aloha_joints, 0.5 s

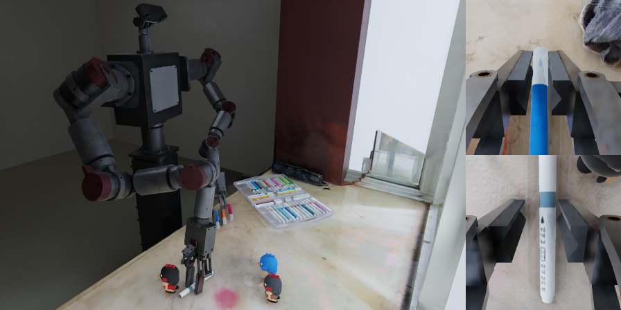R joints 128 -65 -85 -65 11 110 111, 389 -503 15, -7 -19 -98, -93 37 0, 27. L joints 36 107 21 -48 -14 27 -74, 326 -170 21, 32 -63 -71, -88 -47 1, 13. Camera 744 -1148 687, -32 88 -34, 94 34 0
[0.628, 1.873, 0.370, -0.834, -0.252, 0.468, -1.291, 0.15, 2.228, -1.127, -1.492, -1.132, 0.186, 1.920, 1.930, 0.33]

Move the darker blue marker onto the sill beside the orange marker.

[0.628, 1.873, 0.370, -0.834, -0.252, 0.468, -1.291, 0.30, 2.228, -1.127, -1.492, -1.133, 0.186, 1.924, 1.930, 0.34]
